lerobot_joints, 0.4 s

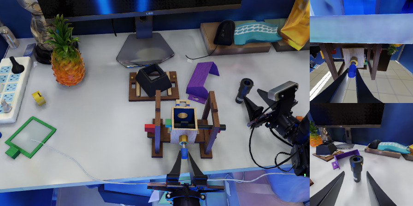R joints -28 127 33 91 -42 -2, 423 -396 63, 97 24 -8, 24 -97 0, 49. L joints -74 144 67 82 -55 -173, 294 -142 68, 96 -28 0, 28 96 2, 17. Camera 71 -12 607, 59 -15 -80, -25 -97 0
{"right_j1.pos": -27.8, "right_j2.pos": 127.3, "right_j3.pos": 33.1, "right_j4.pos": 91.2, "right_j5.pos": -41.8, "right_j6.pos": -2.4, "right_grip.pos": 56, "left_j1.pos": -73.6, "left_j2.pos": 143.7, "left_j3.pos": 67.3, "left_j4.pos": 81.7, "left_j5.pos": -55.3, "left_j6.pos": -173.0, "left_grip.pos": 19}

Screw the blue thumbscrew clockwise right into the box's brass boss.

{"right_j1.pos": -27.8, "right_j2.pos": 127.3, "right_j3.pos": 33.1, "right_j4.pos": 91.2, "right_j5.pos": -41.8, "right_j6.pos": -2.4, "right_grip.pos": 56, "left_j1.pos": -73.4, "left_j2.pos": 143.7, "left_j3.pos": 67.6, "left_j4.pos": 81.8, "left_j5.pos": -55.5, "left_j6.pos": -142.1, "left_grip.pos": 15}
